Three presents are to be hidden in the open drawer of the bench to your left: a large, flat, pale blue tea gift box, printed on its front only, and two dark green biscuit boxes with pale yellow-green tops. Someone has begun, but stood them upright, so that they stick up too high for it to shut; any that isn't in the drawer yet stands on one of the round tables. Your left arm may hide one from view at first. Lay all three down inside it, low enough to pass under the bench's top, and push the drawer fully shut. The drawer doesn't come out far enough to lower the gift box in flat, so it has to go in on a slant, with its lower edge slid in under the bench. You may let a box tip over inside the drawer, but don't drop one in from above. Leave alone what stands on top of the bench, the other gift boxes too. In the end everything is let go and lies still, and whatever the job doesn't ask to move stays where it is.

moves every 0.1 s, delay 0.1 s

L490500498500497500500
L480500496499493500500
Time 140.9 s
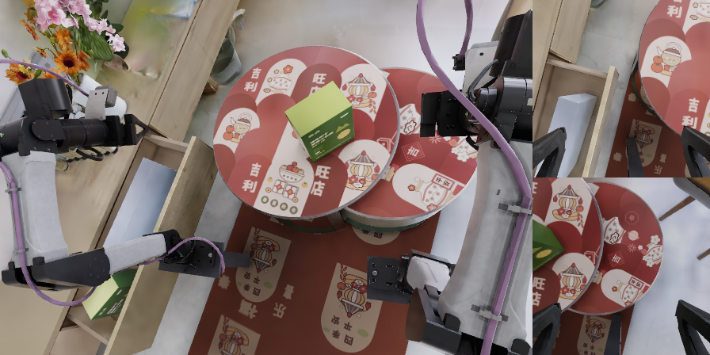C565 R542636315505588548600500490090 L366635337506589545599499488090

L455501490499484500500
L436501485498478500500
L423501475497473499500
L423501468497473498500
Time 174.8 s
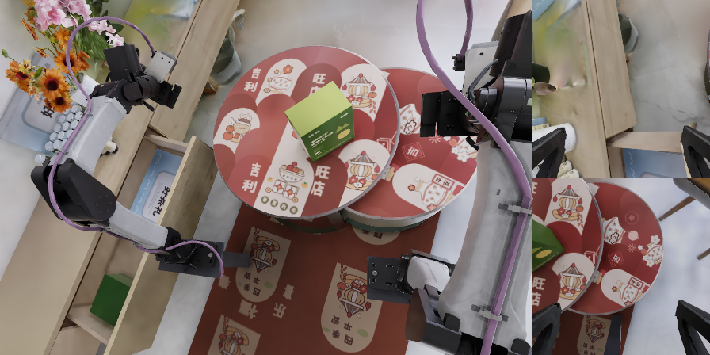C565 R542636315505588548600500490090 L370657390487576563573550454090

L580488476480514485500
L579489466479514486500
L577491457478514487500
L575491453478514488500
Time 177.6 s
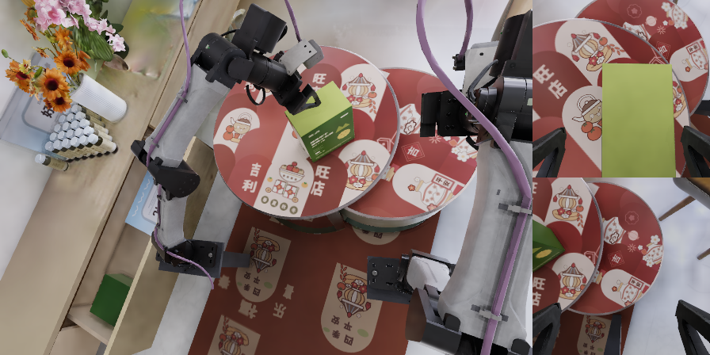C565 R542636315505588548600500490090 L478653352550586509543484411090

L498509494496501503500
L498506497
L500503499
hold
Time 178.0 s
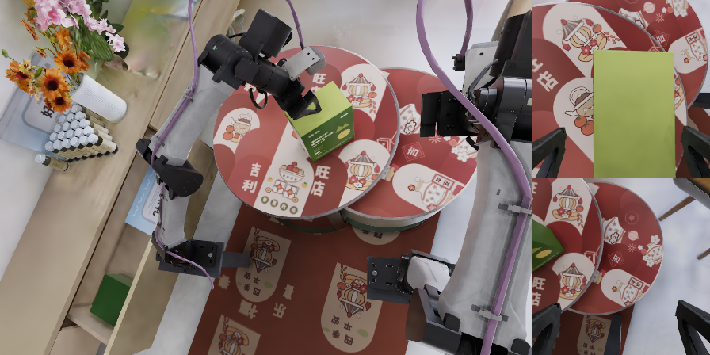C565 R542636315505588548600500490090 L477657350547588505543482412090

L501495501
L501495501
L501497501
hold
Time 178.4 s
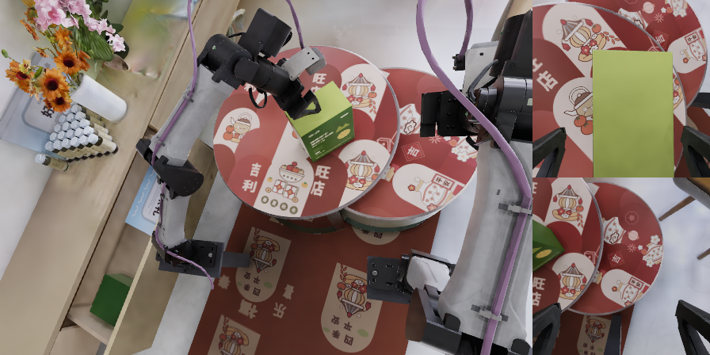C565 R542636315505588548600500490090 L477656350547588505543482412090

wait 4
L503506497
L507510494
L507514494
L506504496502500497500
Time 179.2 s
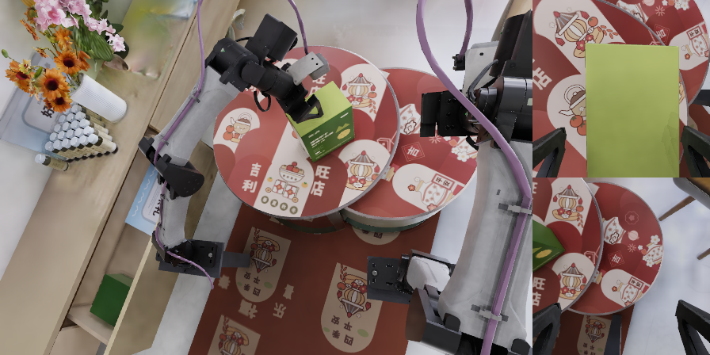C565 R542636315505588548600500490090 L478662349544590502543480412090

L504493499504499495500
L502491500505499495500
L503492497505499496500
L505493494505499498500
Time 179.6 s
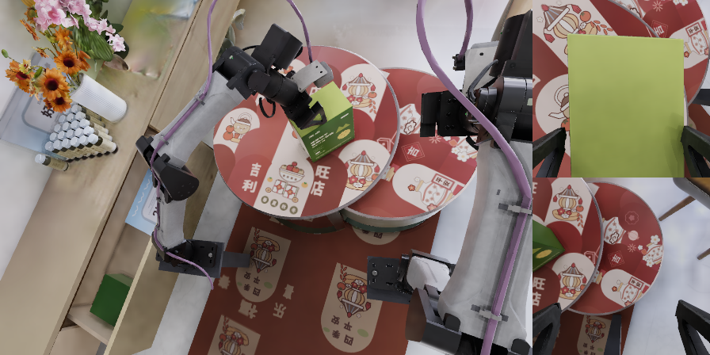C565 R542636315505588548600500490090 L479665347546589501542479412090

L505496494508499500500
L503499497511499502500
L499502501514498504500
L497504506516498505500
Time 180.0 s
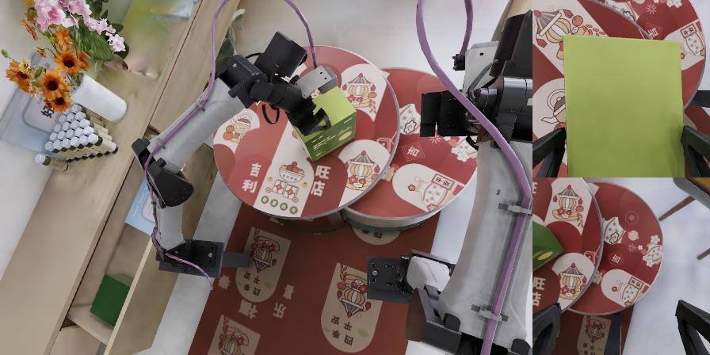C565 R542636315505588548600500490090 L482665343547588503541481410090

L495512512514497506500
L494520517513497506500
L494525520510496506500
L493529522509496506500
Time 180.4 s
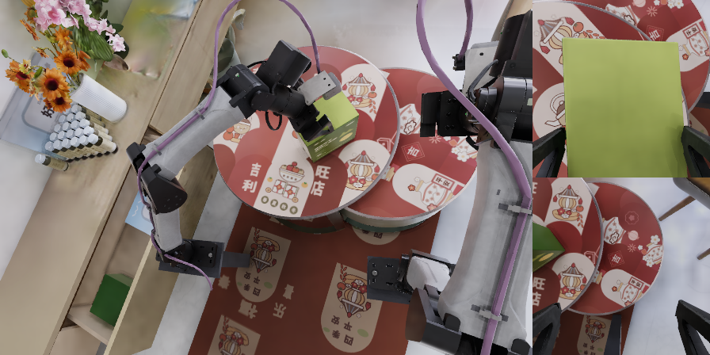C565 R542636315505588548600500490090 L483665341547588508539488409090

L493529522508496507500
L491530520507495508500
L489531518506496509500
L487532516506496510500
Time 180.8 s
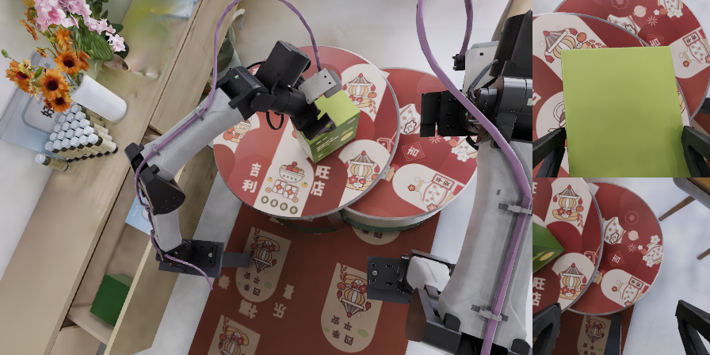C565 R542636315505588548600500490090 L485664343550586511539489408090

L486533515505495511500
L485533514504496512500
L484534515504495512500
L484533515504495512500
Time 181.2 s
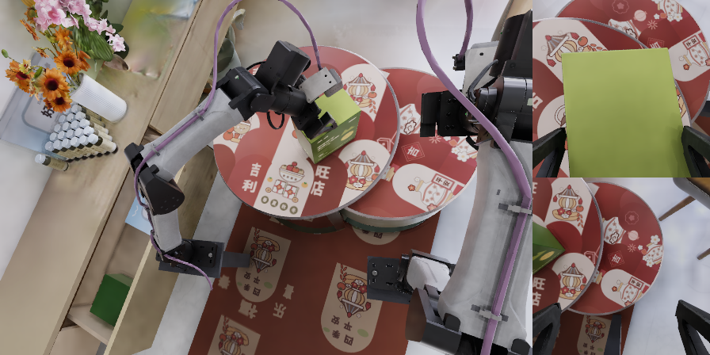C565 R542636315505588548600500490090 L486663343552585512539489408090

L484534514504495512500
L484533514504495512500
L484534514504495512500
L484534514504495512500
L484533514504495512500
L500500500500500500500
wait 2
L498502503
L499502502
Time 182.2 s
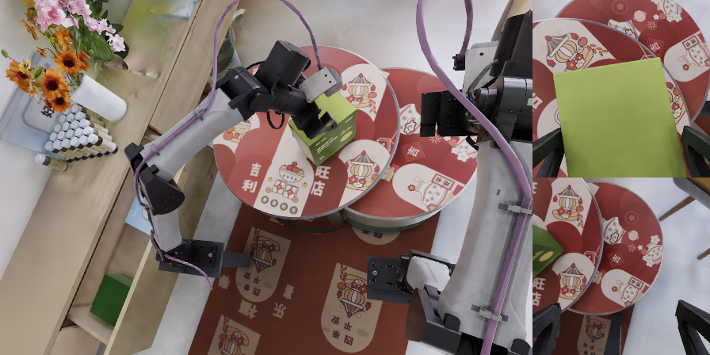C565 R542636315505588548600500490090 L486663343552585512539489408090

L499500505498496501500
L499499507495492502500
L498497509493490502500
L495496509492488503500
